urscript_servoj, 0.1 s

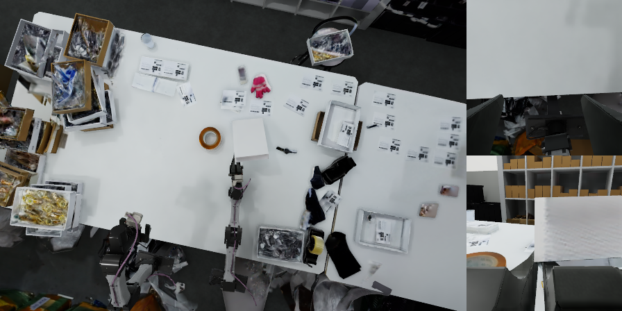R joints 9 176 141 65 -8 4, 732 -91 141, 82 27 51, 30 -95 2, 4. L joints 11 86 111 -87 6 10, 280 272 307, 48 -2 -88, -2 -100 1, 87. Camera 658 -103 1503, 5 2 -100, 23 -97 0
servoj([0.1491, 3.0715, 2.4690, 1.1417, -0.1432, 0.0654]) # right
rq_move(243) # right
servoj([0.1914, 1.5006, 1.9413, -1.5175, 0.1117, 0.1809]) # left
rq_move(0) # left

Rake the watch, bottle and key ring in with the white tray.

servoj([0.1565, 2.8818, 2.2207, 1.1112, -0.1283, 0.0591]) # right
rq_move(255) # right
